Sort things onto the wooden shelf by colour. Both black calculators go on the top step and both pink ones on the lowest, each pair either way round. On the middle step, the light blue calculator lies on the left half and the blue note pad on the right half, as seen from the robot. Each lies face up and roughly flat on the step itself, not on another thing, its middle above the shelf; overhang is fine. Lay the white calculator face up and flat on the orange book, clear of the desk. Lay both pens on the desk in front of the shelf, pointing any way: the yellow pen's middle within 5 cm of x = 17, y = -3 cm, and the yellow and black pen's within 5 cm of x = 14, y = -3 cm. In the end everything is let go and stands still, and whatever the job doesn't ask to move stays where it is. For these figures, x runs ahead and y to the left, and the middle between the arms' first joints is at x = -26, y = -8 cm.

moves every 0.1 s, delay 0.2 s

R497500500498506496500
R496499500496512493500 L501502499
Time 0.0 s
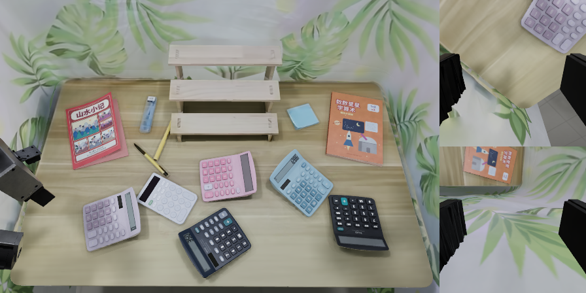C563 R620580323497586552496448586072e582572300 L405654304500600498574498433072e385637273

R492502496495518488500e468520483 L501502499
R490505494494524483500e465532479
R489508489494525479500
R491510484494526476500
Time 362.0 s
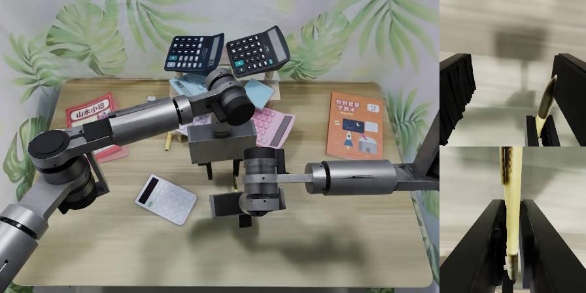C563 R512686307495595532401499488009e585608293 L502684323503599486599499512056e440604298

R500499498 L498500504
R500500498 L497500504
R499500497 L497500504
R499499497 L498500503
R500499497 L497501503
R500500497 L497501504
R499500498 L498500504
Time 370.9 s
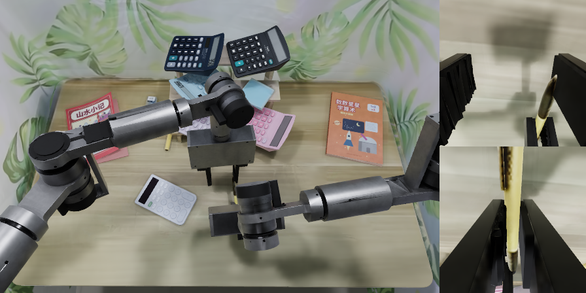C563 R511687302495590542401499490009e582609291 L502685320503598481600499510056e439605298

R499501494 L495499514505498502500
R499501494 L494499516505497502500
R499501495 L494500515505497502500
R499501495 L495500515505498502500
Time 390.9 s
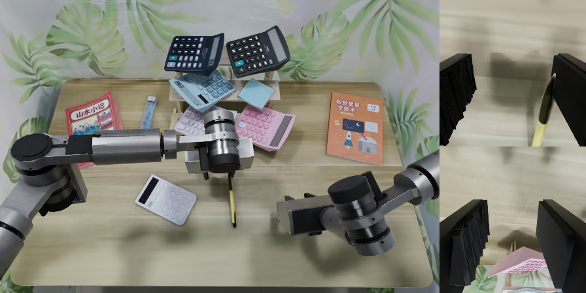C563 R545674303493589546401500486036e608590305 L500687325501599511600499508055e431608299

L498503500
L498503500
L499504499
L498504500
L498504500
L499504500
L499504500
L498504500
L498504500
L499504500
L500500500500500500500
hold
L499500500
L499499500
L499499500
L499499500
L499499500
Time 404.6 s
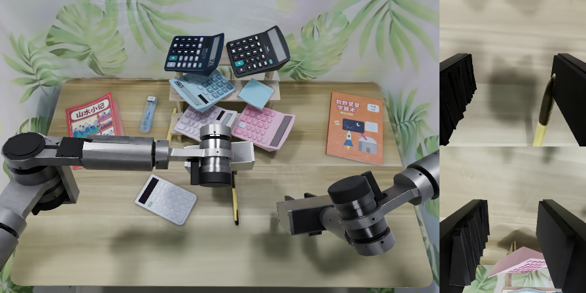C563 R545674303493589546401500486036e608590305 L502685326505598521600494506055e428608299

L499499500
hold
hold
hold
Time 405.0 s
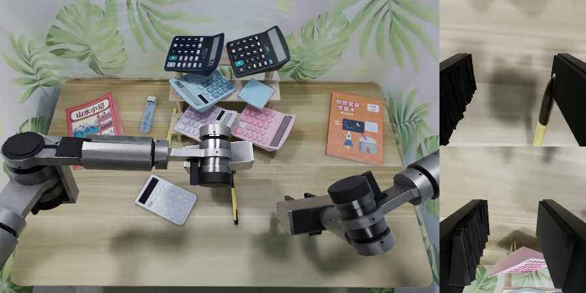C563 R545674303493589546401500486036e608590305 L501685326504598521600494507055e428607299

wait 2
R494500499500500500464 L500499498497500500500
R489500497500501500464 L500497496493500500500
R487501496500501500490 L500499496493499500500
R486502496 L500501497495499500500
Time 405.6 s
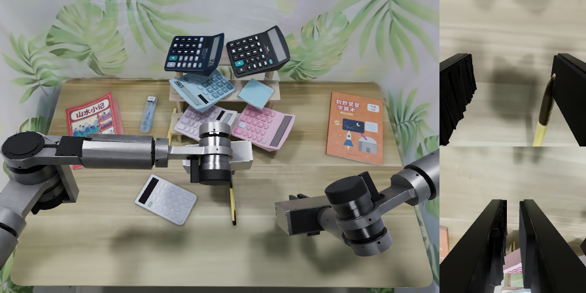C563 R544674302494589546401500486005e606590304 L500685326503598518600496506055e428607299

R487502495499500500500 L500502497496500500500
R487502495e488497498 L500502497495499500500
R487502496e487496497 L501502496495499500500
R493500498 L501501498
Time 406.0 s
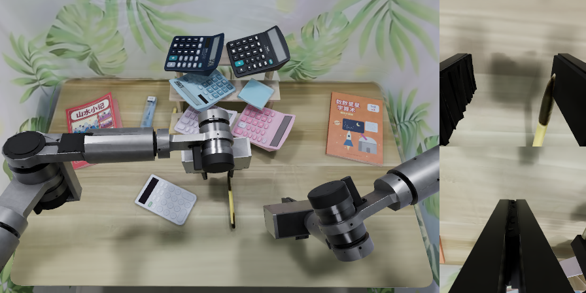C563 R538675300494589545401500487000e601591303 L499686324503600509600497507055e429607299

R493501498499500500500 L500502498497499500500
R488502497 L500502498496499501500
R487503496499501500500 L501502497496500500500
R487503495 L501503497496500500500
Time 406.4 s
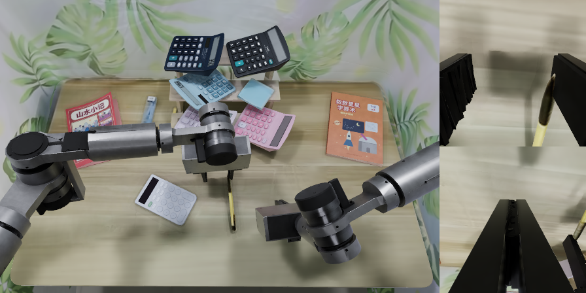C563 R534675299494589545401500487000e596591302 L499687323502600504600498509055e430607299

R486502496 L500503497496499500500
R487502496 L501502497496499500500
R493501497 L500501499
R493502497499500500500 L500502498498500500500
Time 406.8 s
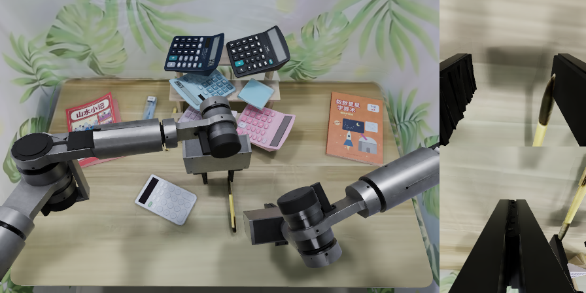C563 R528676298495590544401500488000e591592300 L499688322502600498600498509055e432607299

R489503497 L500503497496500500500
R487503496 L501503498496499500500
R487503495499501500500 L501503498497499500500
R487503496 L500503497496500500500
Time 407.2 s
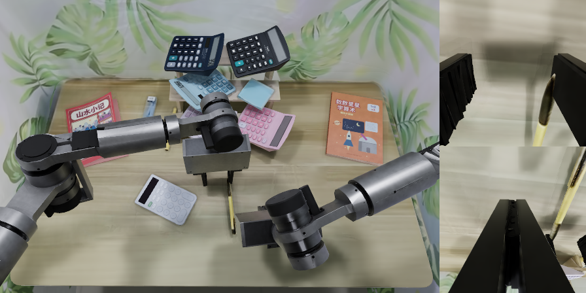C563 R524677296495590543401500488000e588594298 L499689321501600493600499509055e433608298

R488503496 L500503498496500500500
R492503497 L501502499
R493503498 L501501499498499500500
R492503497499500500500 L500501498
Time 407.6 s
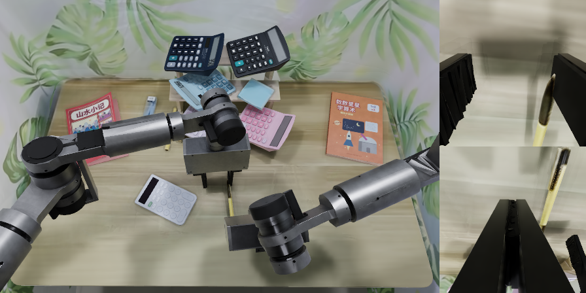C563 R519678295495590543401500489000e583595296 L499691320501599488600500509055e435608298

R492503497 L501501499499499500500
R493504498 L500502499498499500500
R494503498
R495502498 L501501499499500500500
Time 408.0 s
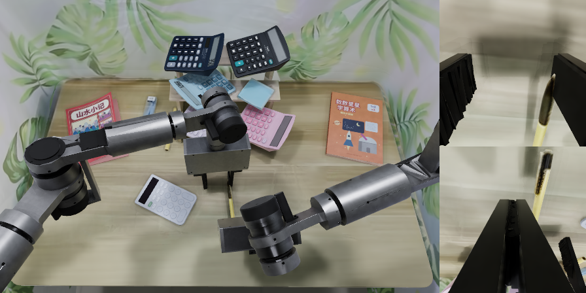C563 R516680294495591542401500489000e581596294 L499691320501599486600500510055e436608297

R495503498
R495503498499500500500 L500501499499500500500
R497501499
R498501499
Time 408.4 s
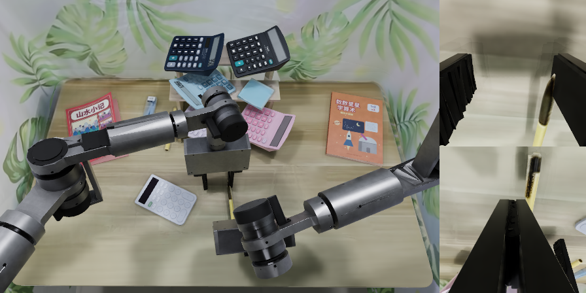C563 R514681293495591542401500489000e579597293 L499692319501599484600500510055e437608297

R497502499
R497503499
R497502499 L501500500
R498502499
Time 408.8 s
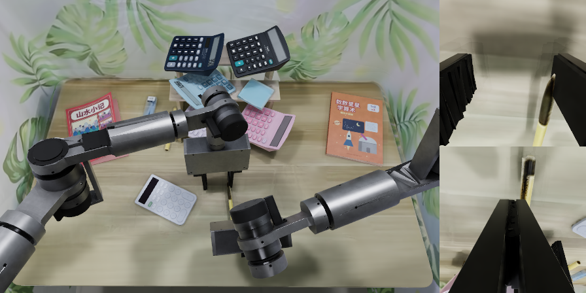C563 R512681293495591541401499490000e578598292 L499692319501599484600500510055e437609297

R498502499
R498501499 L500501500
R498501499
R498502499
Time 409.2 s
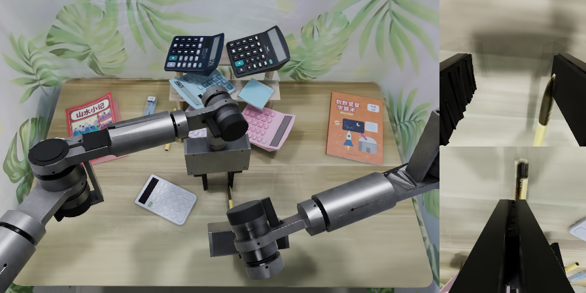C563 R511682292495591541401499490000e577598292 L499692319501599483600500510055e437609297

R498502499
hold
R499501500
R499502500
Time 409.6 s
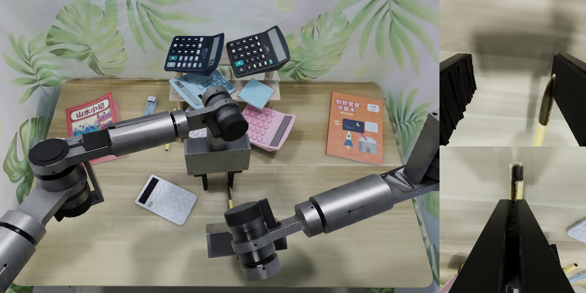C563 R510683292495591541401499490000e576599291 L499692319501599483600500510055e437609297

R500502499
R500502500
R500503500
Re501507499
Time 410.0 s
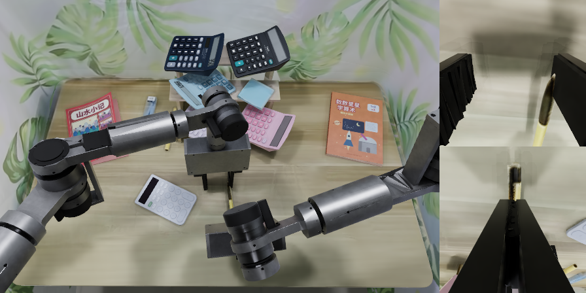C563 R510683292495591541401499490000e576599291 L499692319501599483600500510055e437609297

Re501506499
hold
hold
hold
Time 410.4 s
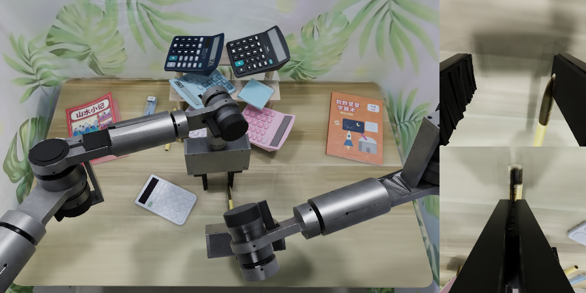C563 R510684292495591541401500490000e576601290 L499692319501599483600500510055e437609297

R500500499
R499501498
R499501498
R500501498
R500501498
R499501498
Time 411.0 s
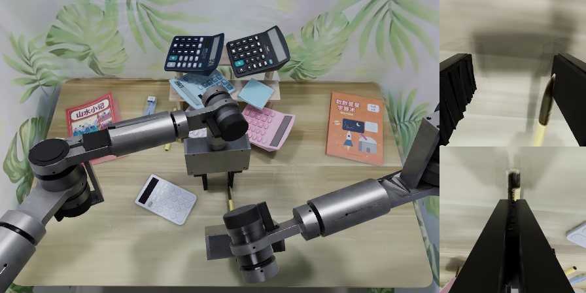C563 R510684291495591541401499489000e576601290 L499692319501599483600500510055e437609297

R499501498
R500501498
R500501497
R499501498
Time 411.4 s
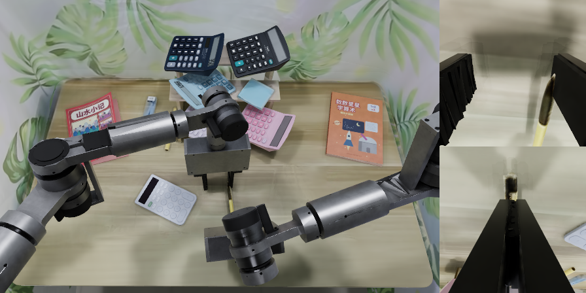C563 R509685290495591541401499489000e575601290 L499692319501599483600500510055e437609297

R499502498
R500502498e501507498
R500502498e501508498
R500502498
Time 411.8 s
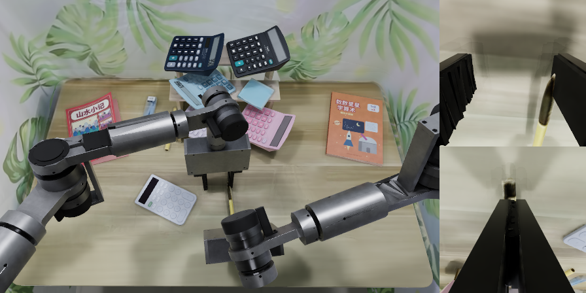C563 R509685290495591541401499489000e575602289 L499692319501599483600500510055e437609297

R500501499
R500502499
hold
R500501500
R500502500
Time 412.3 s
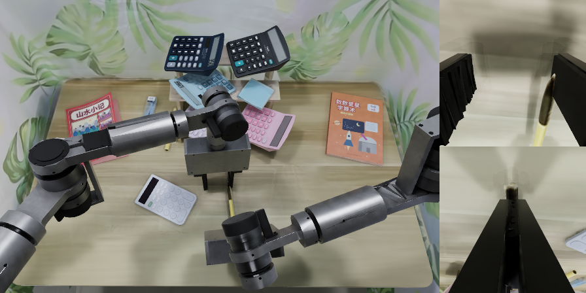C563 R510686289495591541401499490000e575604289 L499692319501599483600500510055e437609297

hold
hold
R500502500
R500503500
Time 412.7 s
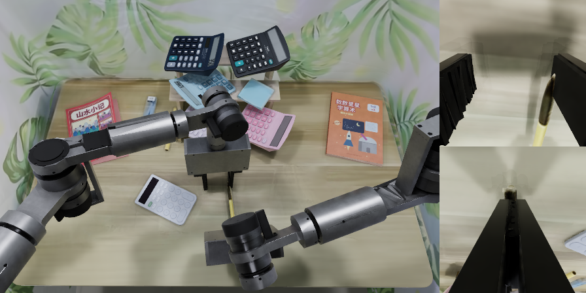C563 R509687289495591541401499490000e575604289 L499692319501599483600500510055e437609297

R500502500
hold
R500502500e501507498
R500502500e502508498
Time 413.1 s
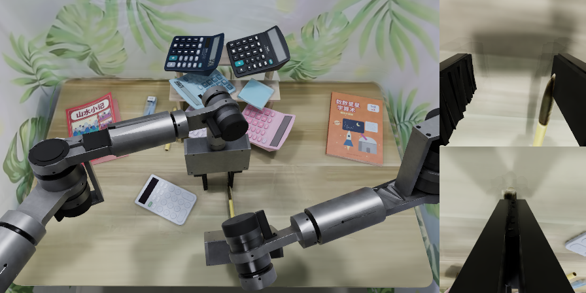C563 R509687289495591541401499490000e575605288 L499692319501599483600500510055e437609297

R500502499
R500502500
R500502500
hold
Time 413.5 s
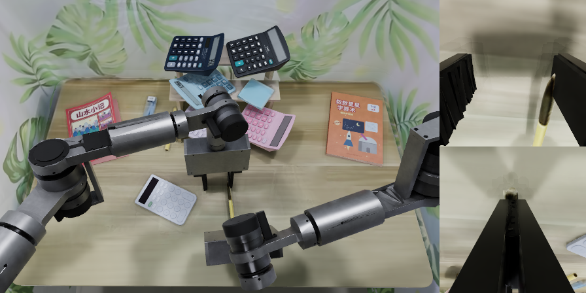C563 R509688289495591541401499490000e576607288 L499692319501599483600500510055e437609297

hold
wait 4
L500499500499500500500
L500498500
L501498500
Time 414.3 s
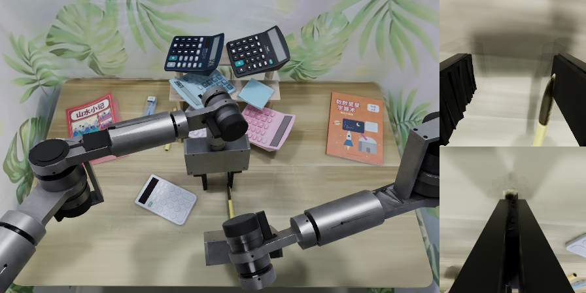C563 R509688289495591541401499490000e576607288 L499692319501599483600501509055e437609297

L501498500499500500500
L501498500
L501498500499500500500
L501497500
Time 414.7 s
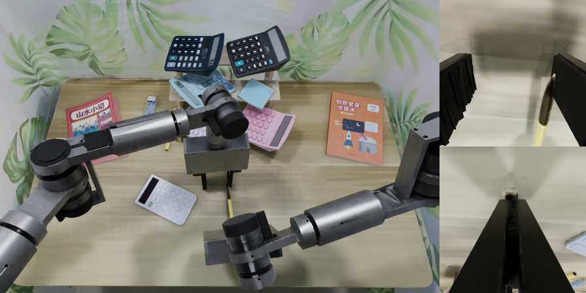C563 R509688290495591542401499490000e576607288 L499692319501598482600501510055e438609297

L501497500499500499500
L501497499
L501497499498500500500
L502497499
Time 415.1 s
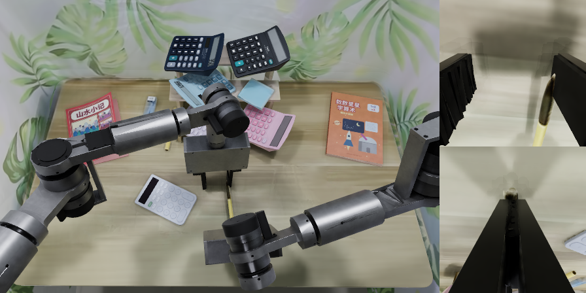C563 R509688290494591542401499490000e576607288 L498692320500598482600502510055e439608297

L502497500
L502497499
L502496499
L502496499498500499500
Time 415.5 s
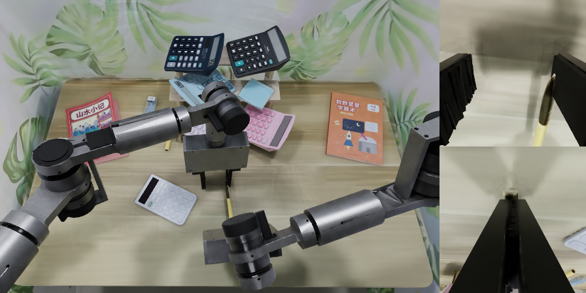C563 R508687290494591542401498490000e576607288 L498692320500598481599502510055e439608297

L502496499
L502496499
L502496499
L503496499
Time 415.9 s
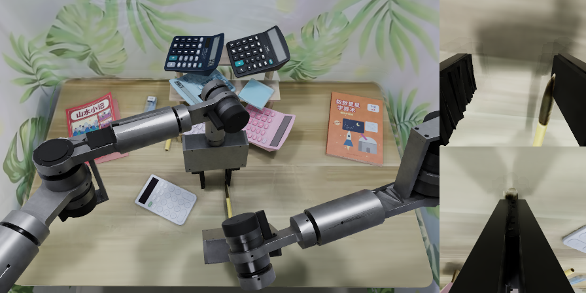C563 R508687290494590542401498489000e576606288 L497692320499598480599503511055e439608297

L503495499498500499500
L503495498
R501501499 L503494498
R501502499 L502493498
R501502499 L503493498
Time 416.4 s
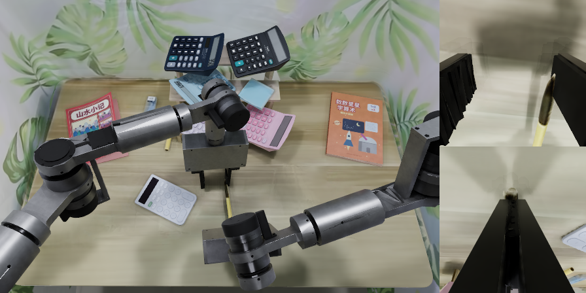C563 R508687290494590543401498489000e576606288 L497692320499598479599503511055e440608296

R501502499 L503492499498500499500
R501502499 L503492498
R502503499 L503491498
R501503499 L503490498498501499500
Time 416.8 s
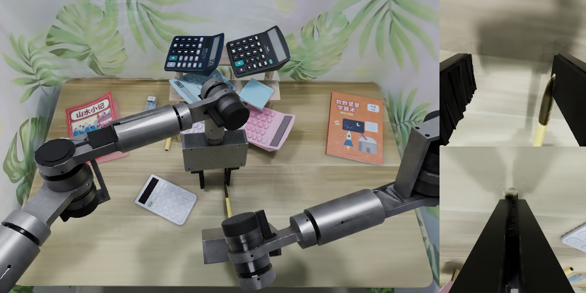C563 R508686290494590543401498489000e576606288 L497692320499598478599503511055e440608296

R501503498 L503490498
R501503498 L503489499
R501503499 L503488499
R501503499 L503487498498500498500
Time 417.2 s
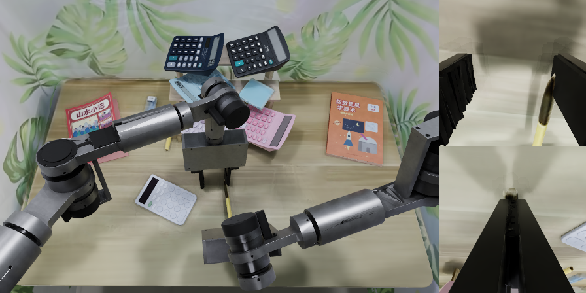C563 R508686290494590543401498489000e576606288 L497692320499597477599503511055e441608296

R501503499 L503487498
R501504499 L503486498
R501504498 L503485498
R501504498 L503484498498501499500
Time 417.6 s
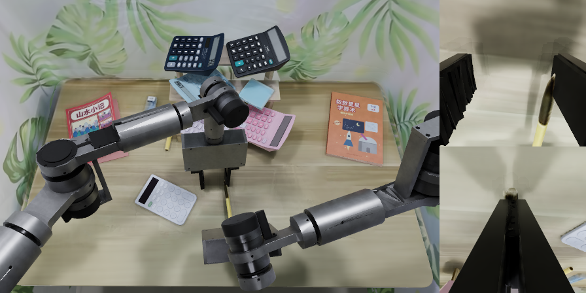C563 R508686290494590542401498489000e575606288 L497692320500597477599503511055e441608296

R501504499 L504484498
R501505499 L504483498
R501505499 L503482498
R501505499 L503482498
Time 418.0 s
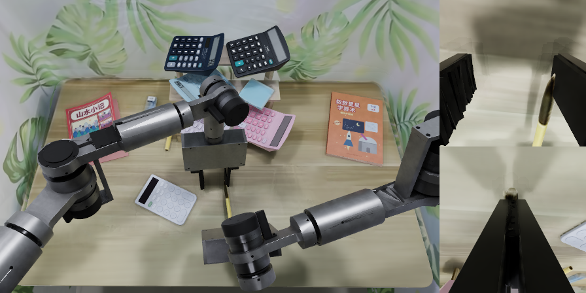C563 R508686290494590542401498489000e575606288 L497692320500597476599503511055e441608296

R501505499 L503482499
R501505498 L503482498
R501505498 L503482498
R501506499 L503482499
R501505499 L503482498
R501505499 L503482498
R501506499 L503482499
R501505498 L504482498
R501505499 L504483498
R501505499 L500500500500500500500
R501506498
R501504498 L502498499
R501503499 L503497499
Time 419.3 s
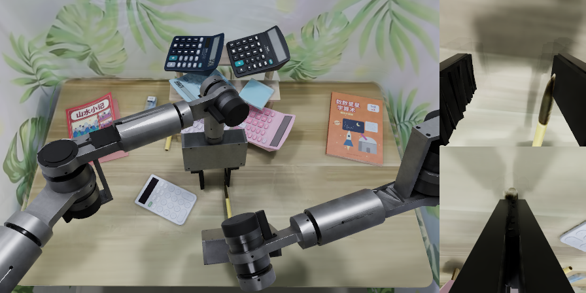C563 R508686290494590542401498489000e575606288 L497692320500597476599503511055e441608296

R501503499 L502497499
R502502499 L502497498
R502502499 L503497498
R501502499 L503497498
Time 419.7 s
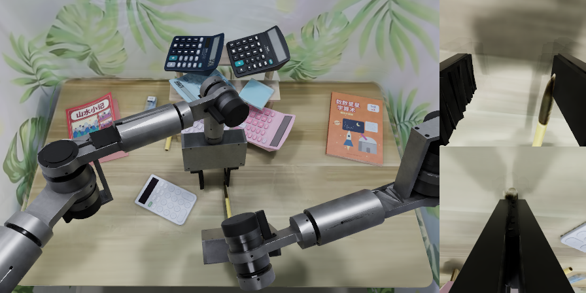C563 R508686290494590542401498489000e575606288 L497692320500597476599503511055e441608296

R501502499 L502497499
R502502499 L502497499
R502502499 L503497498
R501502499 L503497498
R501502498 L503497499
R501502499 L502497499
R501502499 L502497498
R502502499 L500500500500500500500
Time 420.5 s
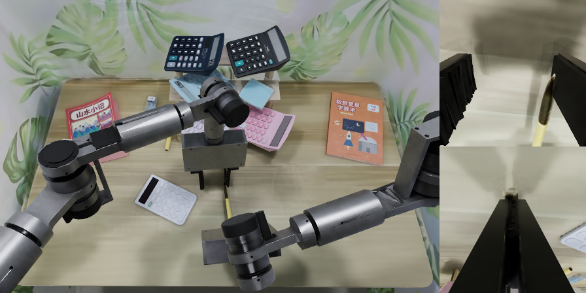C563 R508686290494590542401498489000e575606288 L497692320500597476599503511055e441608296

R501502499
R501502498 L502498499
R501502499 L502498499
R501502499 L501498499
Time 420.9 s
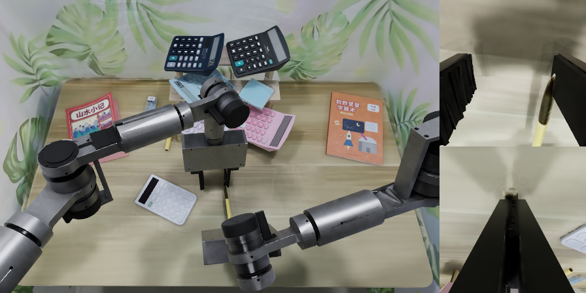C563 R508687290494590542401498489000e575606288 L497692319499597476599503511055e441608296

R502502499 L502498499
R502501499 L502498499
R501501499 L502498499
R501502499 L502498499
R501502499 L502498499
L502497499
R501501499 L502497499
R501501499 L502498499
R501502499 L502498499
R502502499 L502498499
R502501499 L502498499
L502498499
R501502499 L501498499
L501497499
R501501499 L502497499
L502498499
R501501499 L502498499
L502498499
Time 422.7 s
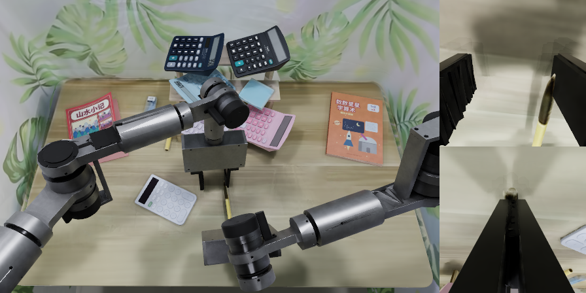C563 R508687290494590542401498489000e575606288 L497692319499597476599503511055e441608296

L502498499
L502498500
L502498500
L502498499
L501498499
L501498499
R501500499 L502498499
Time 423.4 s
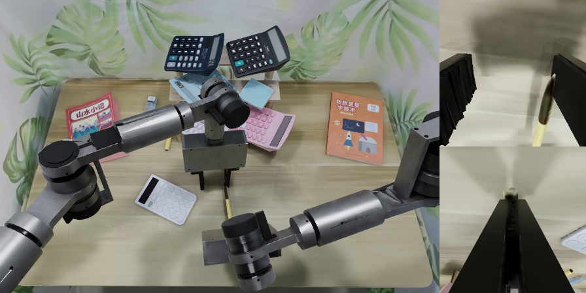C563 R508687290494590542401498489000e576606288 L497692319499597476599503511055e441608296

L502498499
L502498499
L501498500
L501498500
L502498499
L502498499
L501497499
L501498500
L502498500
L502498499
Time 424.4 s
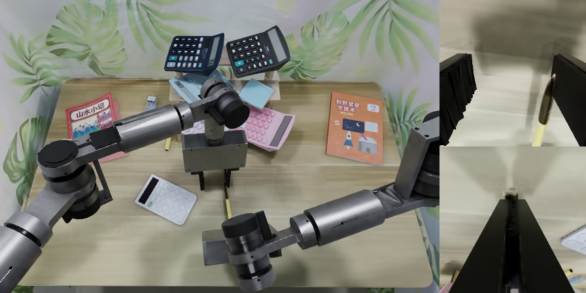C563 R508687290494591542401498489000e576606288 L497692319500597476599503511055e441608296

L501498499
L501498500
L502498500
L502498499
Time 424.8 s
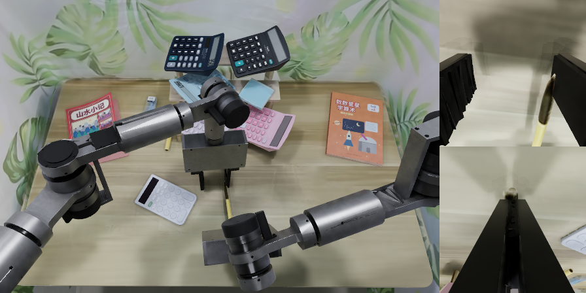C563 R508687290494591542401498489000e576606288 L497692319500597476599503511055e441608296

L501498499
L501498499
L502498499
L502498500
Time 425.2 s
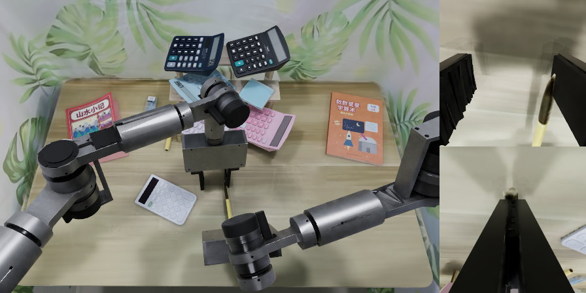C563 R508687290494591542401498489000e576606288 L497692319500597476599503511055e441608296

L501498499
L501498499
L502498500
L502498499
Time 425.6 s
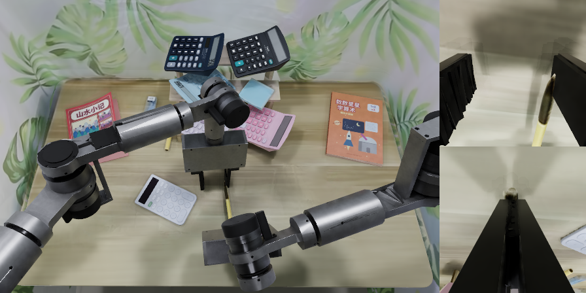C563 R508687290494591542401498489000e576606288 L497692319500597476599503511055e441608296

L502498499
L501498500
L501498499
L502498499
L502499499
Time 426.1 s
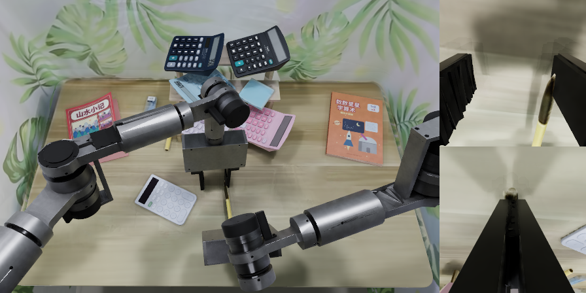C563 R508687290494591542401498489000e576606288 L497692319500597476599503511055e441608296

L501498499
L501498500
L502499500
L502498499
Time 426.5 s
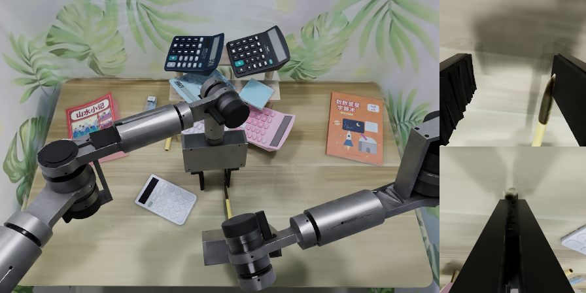C563 R508687290494591542401498489000e576606288 L497692319500597476599503511055e441608296

L501498499
L501498499
L502498499
L502498500
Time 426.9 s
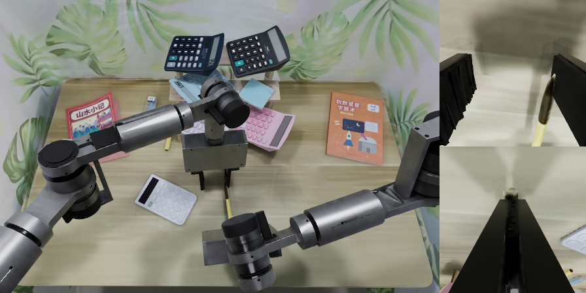C563 R508687290494591542401498489000e576606288 L497692319500597476599503511055e441608296

L501498500
L501498499
L502498499
L502499499
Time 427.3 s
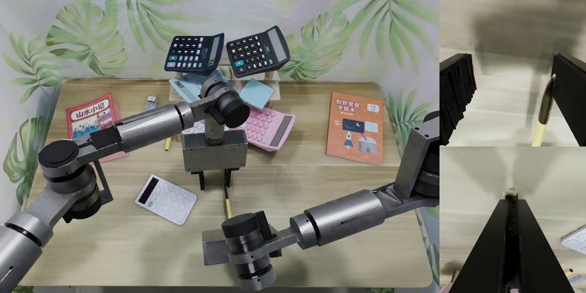C563 R508687290494591542401498489000e576606288 L497692319500597476599503511055e441608296

L501498499
L501498499
L501499500
L502498500
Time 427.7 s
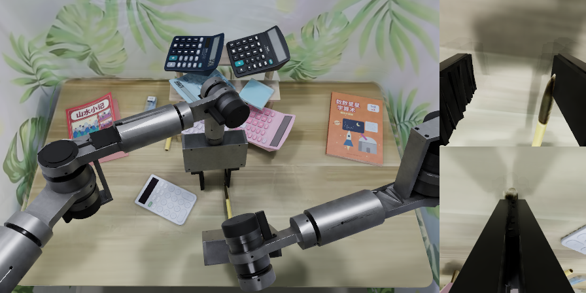C563 R508687290494591542401498489000e576606288 L497692319500597476599503511055e441608296

L502498499
L501498499
L501498499
L502498499
